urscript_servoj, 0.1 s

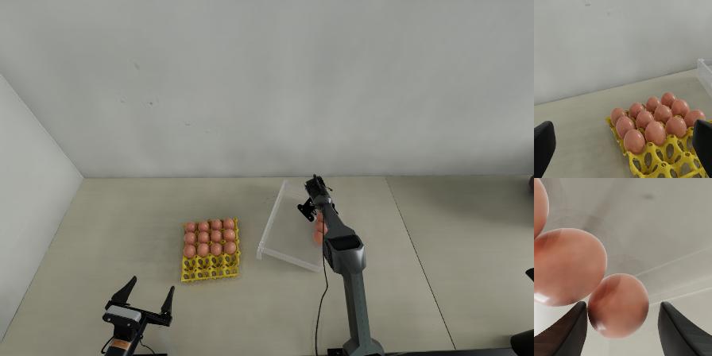R joints 8 144 -125 -23 66 -110, 542 -305 42, 22 -35 -91, 82 57 -3, 49. L joints -9 1 0 -21 10 28, 182 254 215, 97 -21 -12, -22 -97 -13, 98. Camera -49 -26 968, 63 -4 -78, -3 -100 3
servoj([0.1448, 2.5154, -2.1817, -0.3938, 1.1586, -1.9140]) # right
rq_move(128) # right
servoj([-0.1594, 0.0195, 0.0062, -0.3647, 0.1792, 0.4899]) # left
rq_move(1) # left

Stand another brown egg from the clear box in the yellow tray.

servoj([0.1346, 2.5236, -2.1534, -0.3858, 1.1224, -1.9143]) # right
rq_move(131) # right
rq_move(0) # left
